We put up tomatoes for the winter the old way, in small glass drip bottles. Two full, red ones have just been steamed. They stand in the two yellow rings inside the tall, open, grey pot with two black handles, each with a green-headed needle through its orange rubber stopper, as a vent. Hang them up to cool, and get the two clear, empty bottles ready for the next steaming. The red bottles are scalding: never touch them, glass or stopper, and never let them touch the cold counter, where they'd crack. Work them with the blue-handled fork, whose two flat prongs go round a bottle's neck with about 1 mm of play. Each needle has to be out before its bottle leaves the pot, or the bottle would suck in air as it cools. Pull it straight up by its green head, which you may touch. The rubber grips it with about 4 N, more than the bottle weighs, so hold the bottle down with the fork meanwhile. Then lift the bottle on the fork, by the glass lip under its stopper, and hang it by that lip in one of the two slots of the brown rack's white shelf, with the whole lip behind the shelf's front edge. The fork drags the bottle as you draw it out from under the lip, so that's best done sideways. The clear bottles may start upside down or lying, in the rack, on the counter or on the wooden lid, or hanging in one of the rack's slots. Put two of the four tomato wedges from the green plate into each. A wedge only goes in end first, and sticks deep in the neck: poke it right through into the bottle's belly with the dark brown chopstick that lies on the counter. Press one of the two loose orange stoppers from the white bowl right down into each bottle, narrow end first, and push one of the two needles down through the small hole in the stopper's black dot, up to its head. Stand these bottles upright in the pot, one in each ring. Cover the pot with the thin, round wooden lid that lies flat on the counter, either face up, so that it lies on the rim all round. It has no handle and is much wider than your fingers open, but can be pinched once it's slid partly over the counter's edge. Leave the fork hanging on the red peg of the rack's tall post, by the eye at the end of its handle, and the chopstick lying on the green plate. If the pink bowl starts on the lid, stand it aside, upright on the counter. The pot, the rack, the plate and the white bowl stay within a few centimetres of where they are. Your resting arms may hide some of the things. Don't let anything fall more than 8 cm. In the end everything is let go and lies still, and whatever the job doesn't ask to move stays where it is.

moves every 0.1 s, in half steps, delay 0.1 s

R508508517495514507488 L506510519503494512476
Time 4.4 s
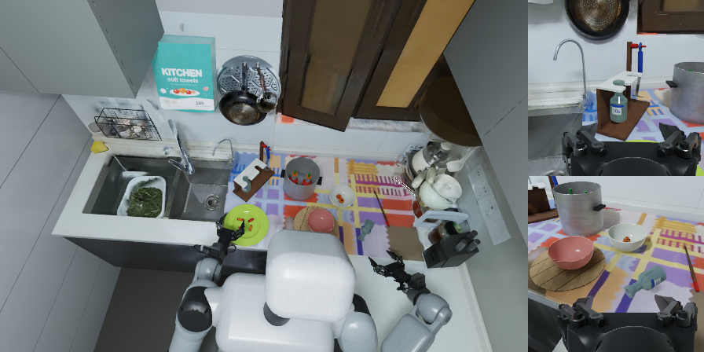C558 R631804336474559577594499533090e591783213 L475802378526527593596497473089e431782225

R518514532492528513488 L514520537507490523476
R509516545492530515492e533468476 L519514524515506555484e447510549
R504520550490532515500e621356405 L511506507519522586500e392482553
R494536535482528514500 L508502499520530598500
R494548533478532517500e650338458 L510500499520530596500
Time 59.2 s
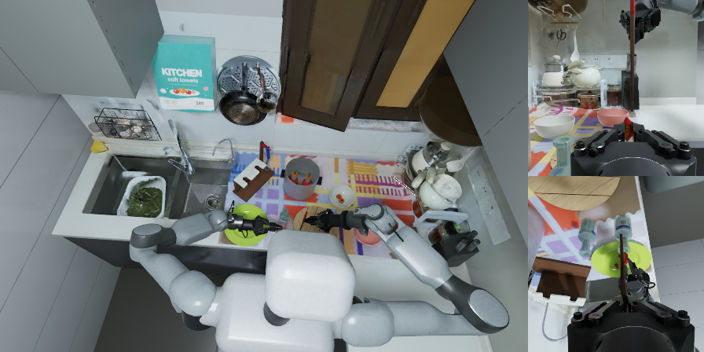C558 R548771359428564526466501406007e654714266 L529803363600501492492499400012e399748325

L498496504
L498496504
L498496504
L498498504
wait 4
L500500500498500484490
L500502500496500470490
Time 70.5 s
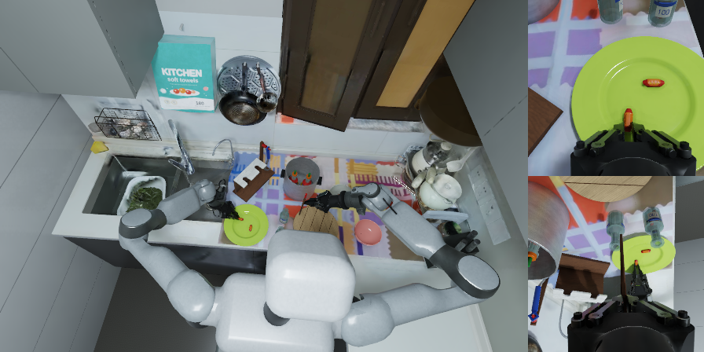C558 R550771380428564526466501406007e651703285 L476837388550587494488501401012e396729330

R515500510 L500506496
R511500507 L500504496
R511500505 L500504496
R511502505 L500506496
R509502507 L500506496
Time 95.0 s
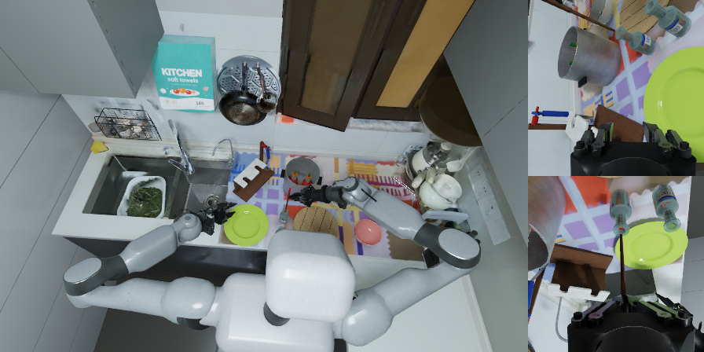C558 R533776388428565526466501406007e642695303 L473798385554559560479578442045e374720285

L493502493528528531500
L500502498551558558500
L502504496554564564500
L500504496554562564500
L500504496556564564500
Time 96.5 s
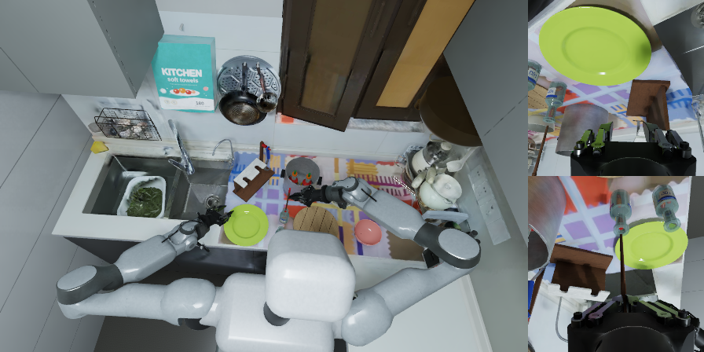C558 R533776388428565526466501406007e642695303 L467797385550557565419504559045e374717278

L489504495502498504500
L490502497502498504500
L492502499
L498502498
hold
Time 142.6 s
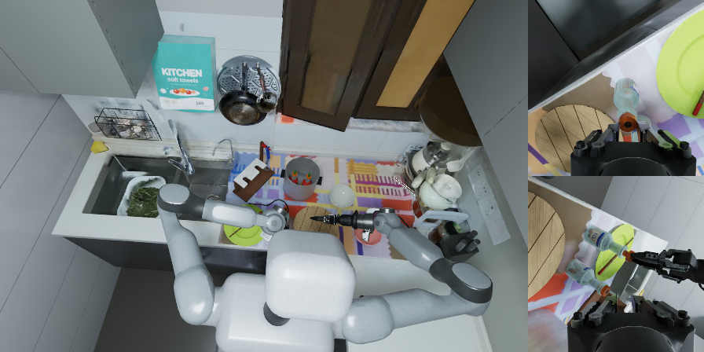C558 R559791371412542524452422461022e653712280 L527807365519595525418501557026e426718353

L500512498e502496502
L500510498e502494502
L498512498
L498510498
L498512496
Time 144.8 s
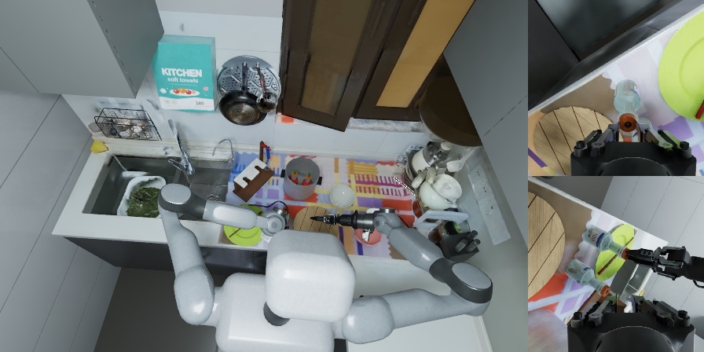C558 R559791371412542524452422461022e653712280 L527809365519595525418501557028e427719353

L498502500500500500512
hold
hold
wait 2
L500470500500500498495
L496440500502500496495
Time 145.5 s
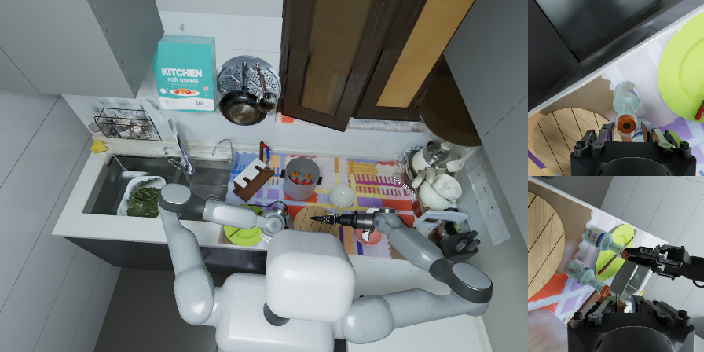C558 R559791371412542524452422461022e653712280 L526808364519595524418502557039e425718353

L494442535505498493500
L489468558507496491500
L485484572507496489500
L485490572507496489500
L485494574507494489500
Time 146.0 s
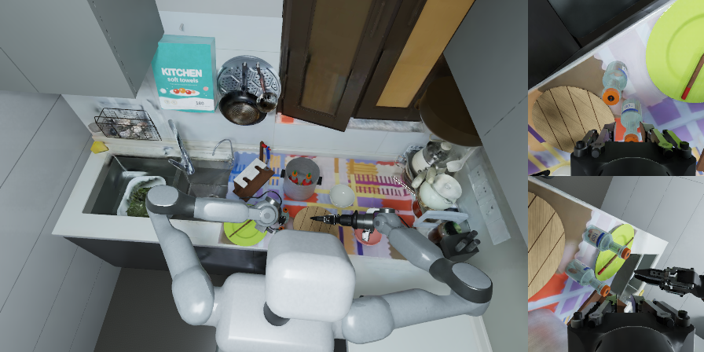C558 R559791371412542524452422461022e653712280 L524800378526592530417506555036e418715349

L487496572507496491500e476492487
L485494572507496491500e480488488
L483492575509498491500
L481494575509498491500
L481496573507496491500
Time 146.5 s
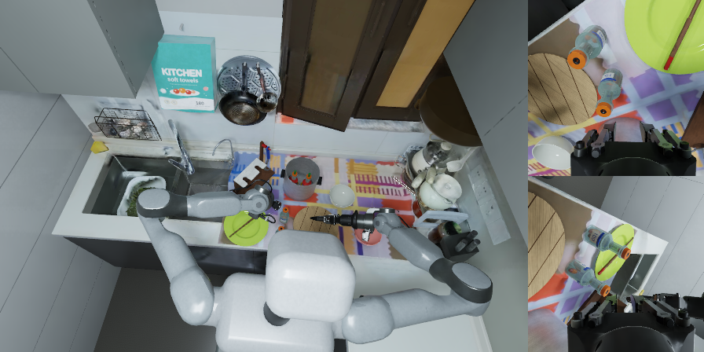C558 R559791371412542524452422461022e653712280 L521798396534586537417510554036e412715345

L483496573507496493500e491492493
L483494575509498493500e496488497
L483494577511500493500
L481494577511498493500
L481496575509498493500
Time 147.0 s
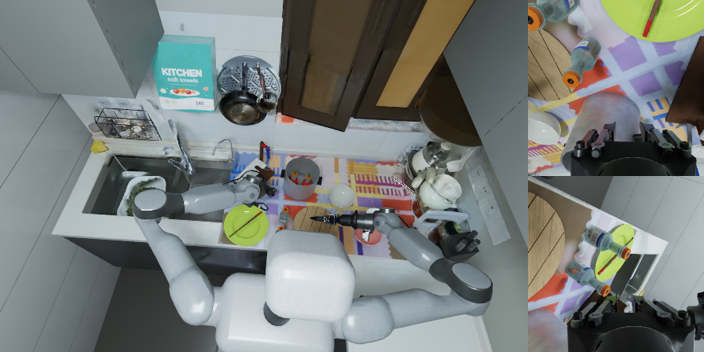C558 R559791371412542524452422461022e653712280 L518797414541580544417512555036e410715344

L481498573509500493500
L479496575511500495500
L479498575512500497500e509492507
L483496575512502497500e513490508
L483494575512504499500
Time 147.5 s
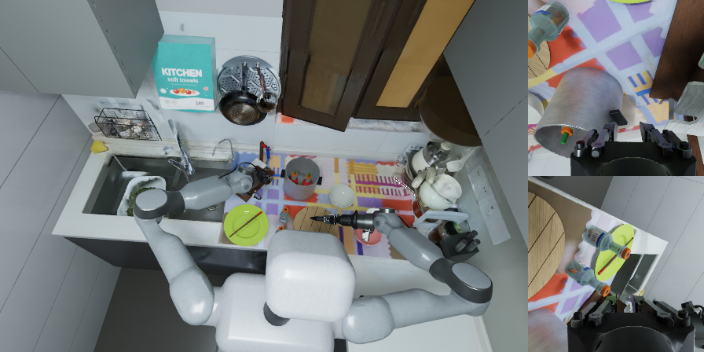C558 R559791371412542524452422461022e653712280 L514796432546573551419511558036e411715344

L481492577512502499500
L483494575510502501500
L487500544506502501500
L489498540506502501500
L491498541506504501500
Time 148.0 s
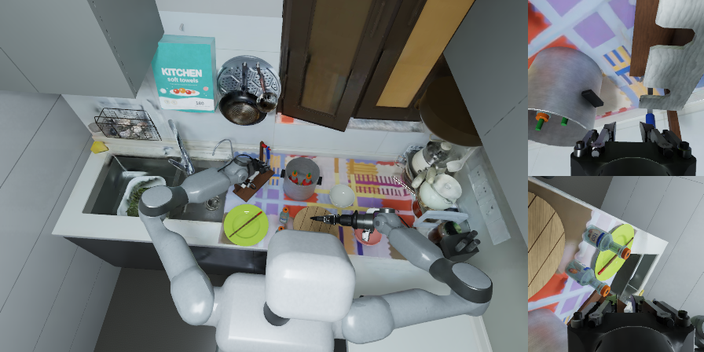C558 R559791371412542524452422461022e653712280 L511795446548569555421506562036e414715347

L489496546506502501500
L492498531
L495500523502502502500
L497500523
L495498523502500504500
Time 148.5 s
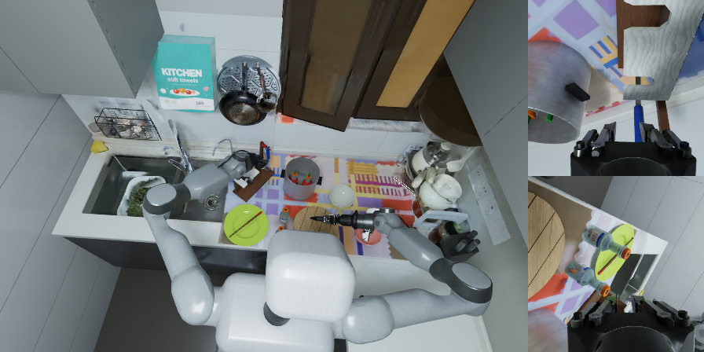C558 R559791371412542524452422461022e653712280 L510794454549567556423503563036e417715348

L494498519
L498498514502502502500
L496496517
L496496519502502502500
L498498514
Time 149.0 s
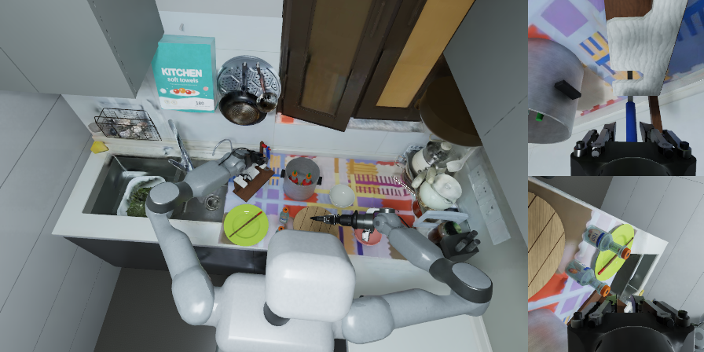C558 R559791371412542524452422461022e653712280 L509794458548567556424501564036e419715349

L499498508
L500498504
hold
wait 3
L509510511
L517520520
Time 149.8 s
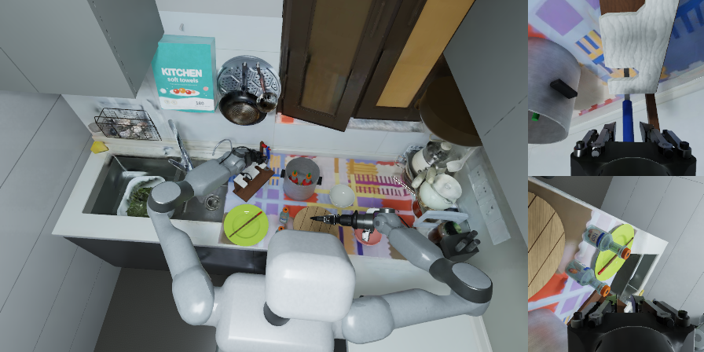C558 R559791371412542524452422461022e653712280 L509794460548567557424500565036e421716350

L514524516
L506522515498498502500
L504518516
L507516511
L503514510
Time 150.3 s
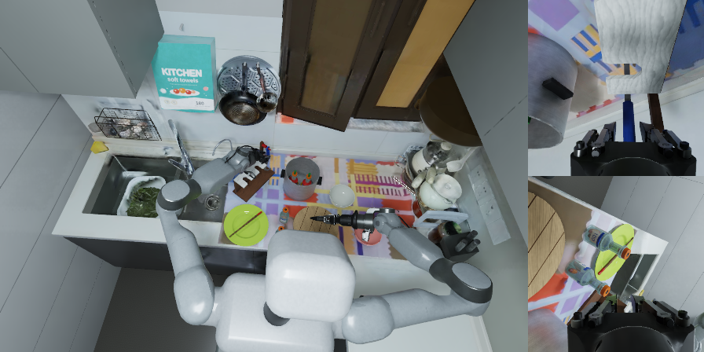C558 R559791371412542524452422461022e653712280 L513799464547568556424500564036e426718353

L503514508498500500500
L502510504
L503510506
L505512505
L504510503
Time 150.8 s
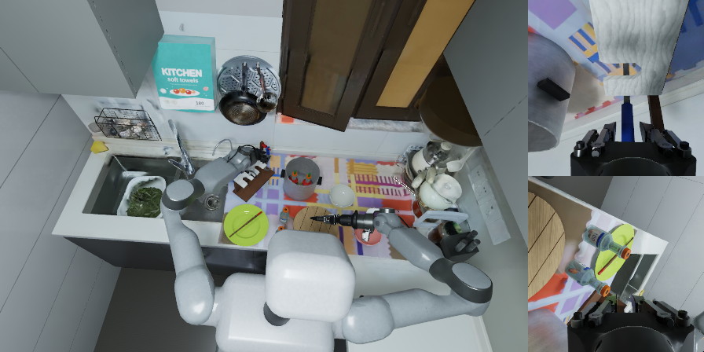C558 R559791371412542524452422461022e653712280 L514801465548568556424500565036e429719354

L500506502498500500472
L498502502500498500472
L498502500500498500481
L500502498500500500492
L500502498498500500492
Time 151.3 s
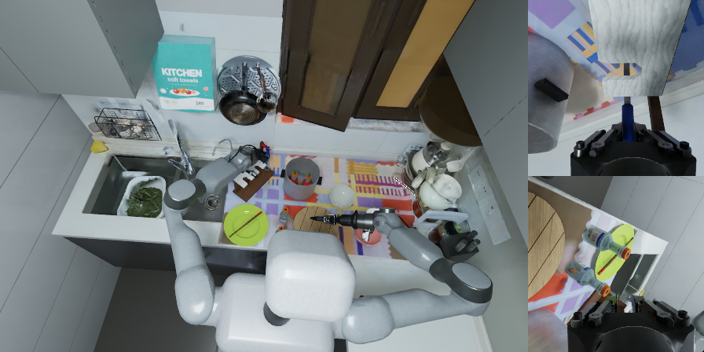C558 R559791371412542524452422461022e653712280 L514801466547568556423500564017e430720355

L500502498498500500492
hold
hold
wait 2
R499496524507494493500 L502498498
R496494549515488488500 L504492498
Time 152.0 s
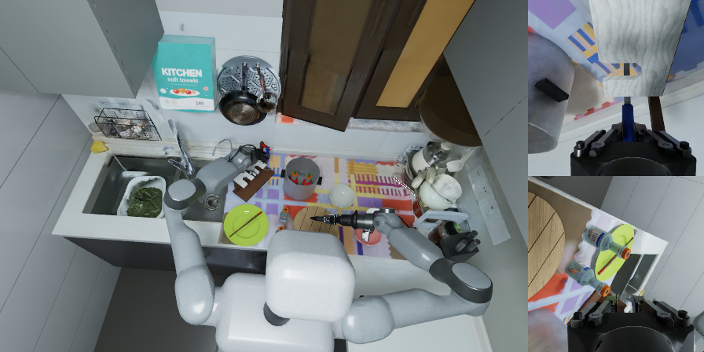C558 R559791372413543523451423459022e652711283 L514801466547569556423500564017e430720355

R492486567520484485500 L509492495
R490490570522482485500 L513492492
R491490572522482485500 L515494490
R490496570520482483500 L517494490
R490498570520482483500 L515494492
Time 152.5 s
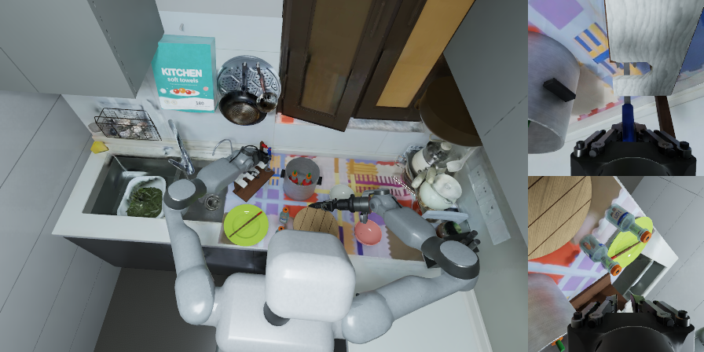C558 R558789389416550519450439439022e646707299 L516801463547569555423500564017e430719355

R491498572522482483500 L515494492
R491500572522482483500 L520494485
R488500570520482485500 L526494481
R488502570520482485500 L524470483
R491502572522482483500 L519444488
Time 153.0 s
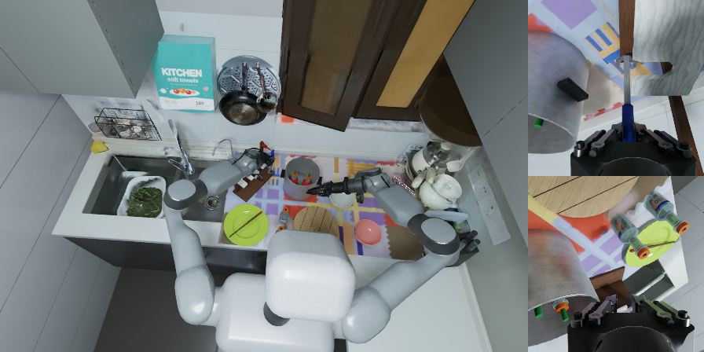C558 R556789406420558516454459421022e637705315 L521800459546570555423501564017e429718354

R490504564518484486500 L512420497508500497490
R489504556517488488500 L504418498510498497490
R491506545513490490500 L502430496508498497490
R493508545513488490500 L511430489512498497490
R494512549515488488500 L514428482518494496490
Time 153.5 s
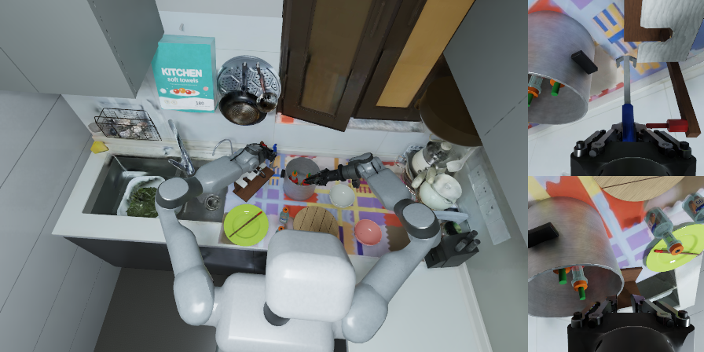C558 R555790420425564516461476411022e626705327 L522782458546565561422497562017e425712352

R493514545513490490500 L517432476518496496490
R491516543515488490500 L522434469515496494490e483476490
R493522545515488488500 L520430469515492492490e485478490
R493520539513488490500 L520438469513494494490
R493524545515488488500 L525452461513494492490
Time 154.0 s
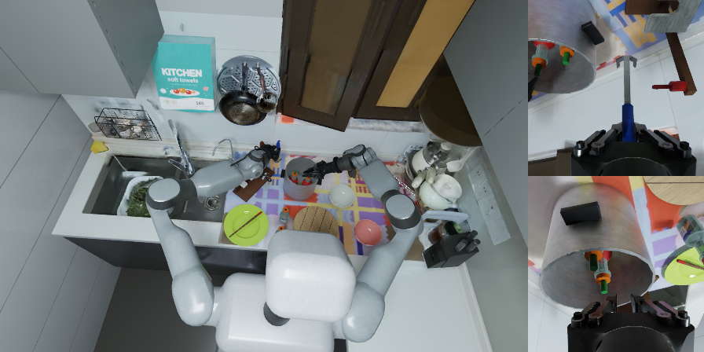C558 R554793431429568517469492405022e617708335 L526767452544554572418492556017e421708350

R494528551516486486500 L530458452513490490490
R492518531509492493500 L539476439511492491490
R495510511 L542488434511492489490
R500504500 L542498434509490489490
L540502435507490489490
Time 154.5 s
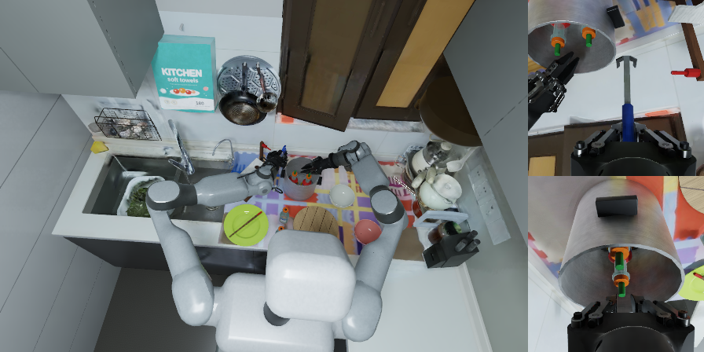C558 R553797437432571518474500403022e610711340 L533761439539542582411494546017e422710351

L529500458503496494490
L522504467501496494490
L515500472503492494490
L526506463503496494490
L519502472503496494490
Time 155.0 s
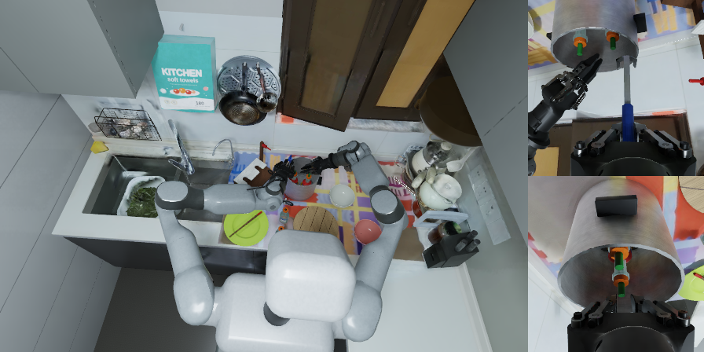C558 R553797437432571518474500403022e610711340 L539762430537537585409497541017e427714353

L512508480
L508510487500496498490
L503510492
L505510491502498498490
L502508496
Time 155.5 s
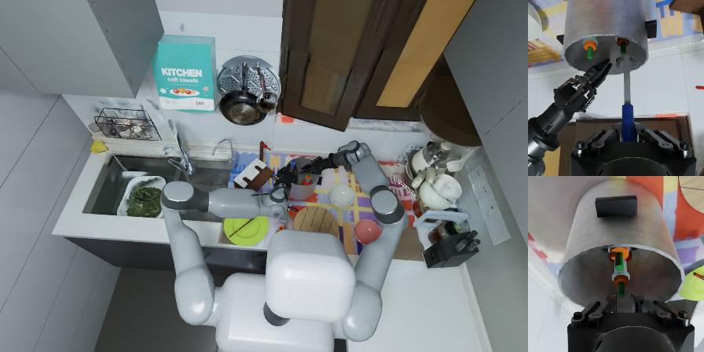C558 R553797437432571518474500403022e610711340 L540764427535536587407499538017e430717355

L505510493500498498490
L503506494
L503506494
L502502496
hold
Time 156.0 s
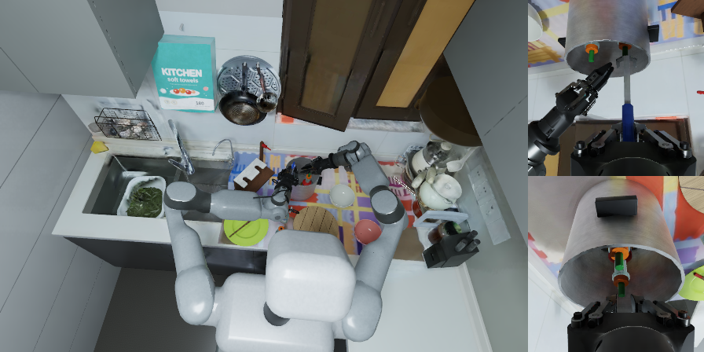C558 R553797437432571518474500403022e610711340 L541766425535536587407499537017e431719355

hold
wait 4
L500516500500500498490
L500532500
L498546500
L498544502
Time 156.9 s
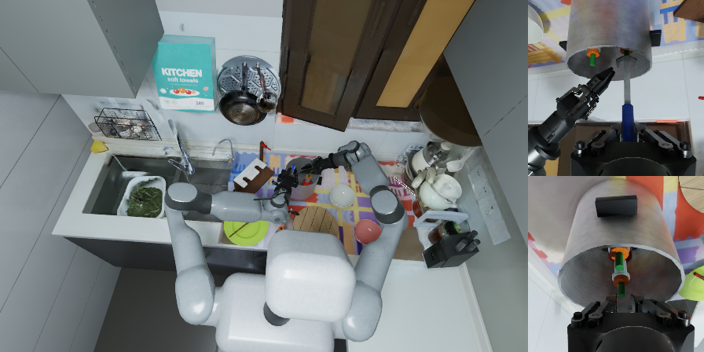C558 R553797437432571518474500403022e610711340 L541771425535535587407501537017e432721355

L498542502
L500544502
L500540502
L500534500
L498526500
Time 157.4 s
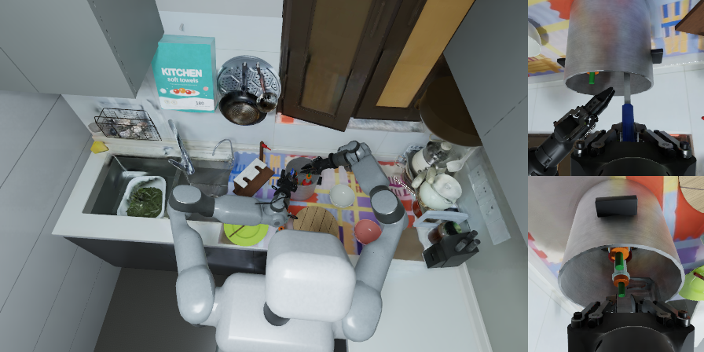C558 R553797437432571518474500403022e610711340 L541781425535535587407501537017e433726355

L500516500
L500512502
L500512502
L500518502
L500518500
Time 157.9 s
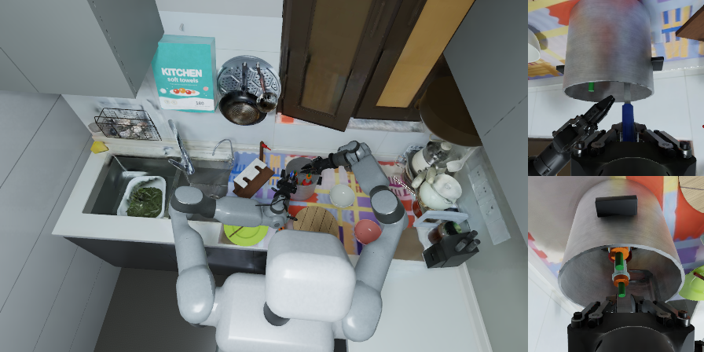C558 R553797437432571518474500403022e610711340 L541784425535535587407501537017e434728355

L500516500
L500512500
L500508502
hold
hold
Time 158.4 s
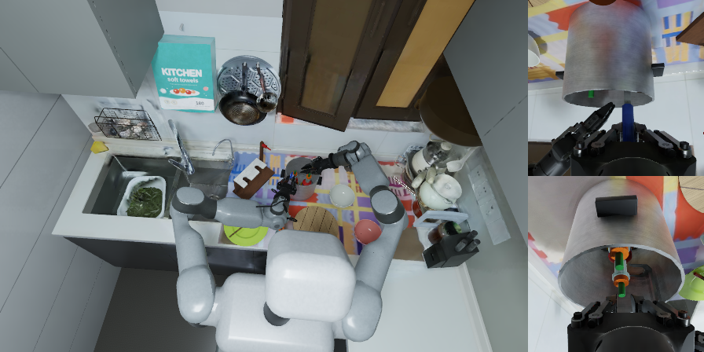C558 R553797437432571518474500403022e610711340 L542786425535535587407501537017e434729355

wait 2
L501502508
L504504514
L504504520
L507504521
L507502525
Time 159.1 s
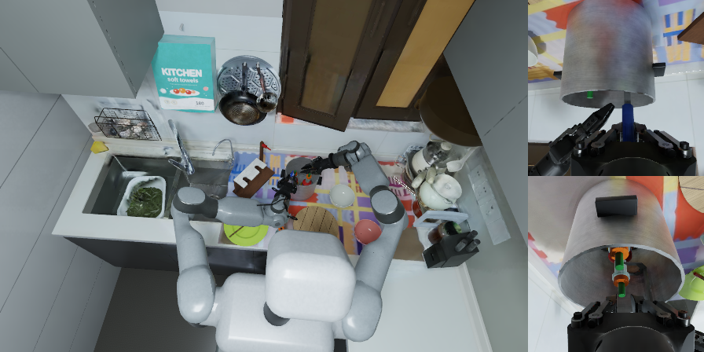C558 R553797437432571518474500403022e610711340 L543787428535535587407501537017e436729355

L507502523
L504500516
L503504510
L503508510
L503508510
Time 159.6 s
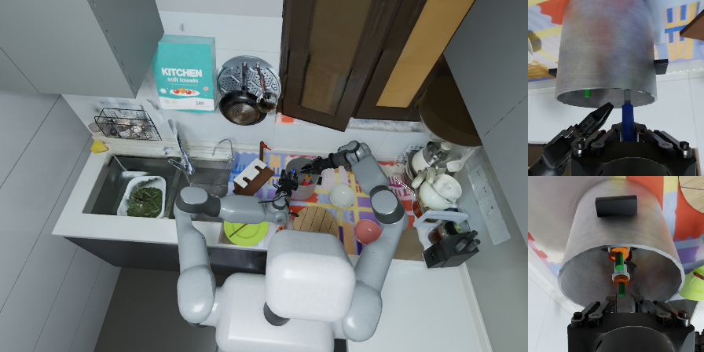C558 R553797437432571518474500403022e610711340 L544788432535535587407500537017e438730356

L501508506
L500512502
L500512500
L500508500
hold
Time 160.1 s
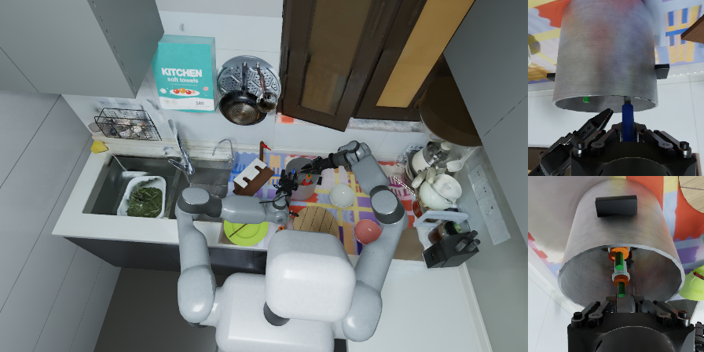C558 R553797437432571518474500403022e610711340 L544791433535535587407501537017e438731356

hold
hold
R489512505
R479522509
R475524507
R476520505
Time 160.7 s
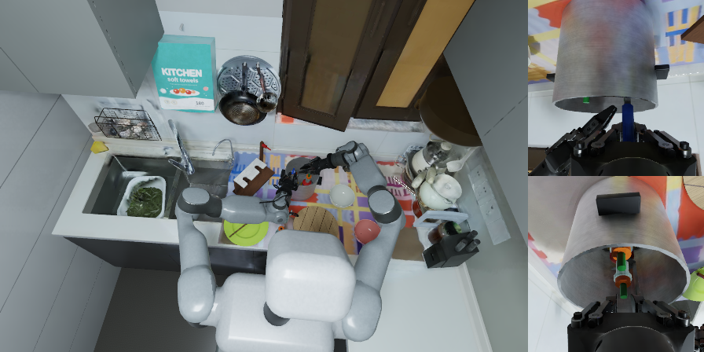C558 R551800438432571518474500403022e608713341 L544791433535535587407501537017e439731356

R483516506
R484514504
R486512504502498500500
R488510503
R492508501
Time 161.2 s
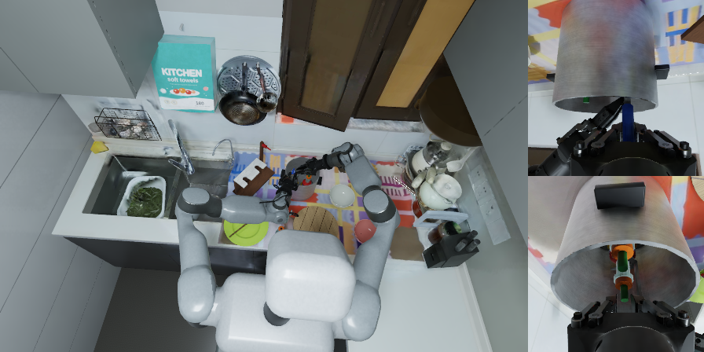C558 R547802439432571519474501403022e605715342 L544791433535535587407501537017e439731356

R492508501
R490510501
R490510501
R492508501
R496504502500500500478
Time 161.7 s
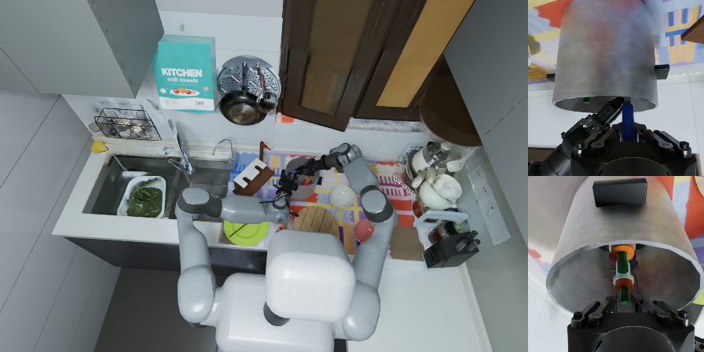C558 R546804440432571519474501403022e604716343 L544791433535535587407501537017e439731356

R496502500500500500478
R498502500500500500487
R498500500500500500490
R498500500500500500490
R498502500500500500490
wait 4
R498488500
R500476500
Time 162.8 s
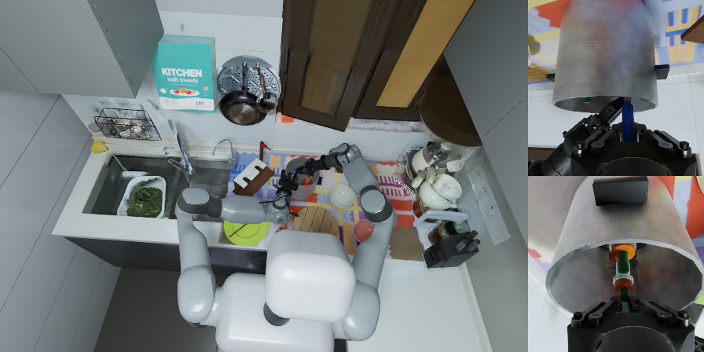C558 R546804440432571519474501403011e604716343 L544791433535535587407501537017e439731356

R500466500
R500462500
R500462500
R500462500
R502462500
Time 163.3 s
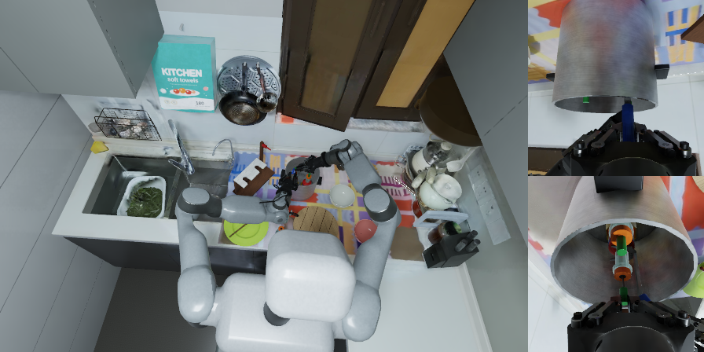C558 R545797440432571519474501403011e605712342 L544791433535535587407501537017e439731356

R502462500
R502478500
R502492500
hold
hold
